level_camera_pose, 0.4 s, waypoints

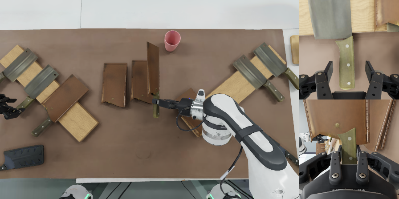R 28 733 81, -89 39 23, 43 90 12, 34. L -637 786 65, 11 99 10, 70 0 -72, 63. Camera 860, 0 99 12, 100 0 0
R507683270411539523543590512034 L341696266511599510570500428063

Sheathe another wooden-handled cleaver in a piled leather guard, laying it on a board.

R551682265409542503541589518000 L341706268510599509570500428063
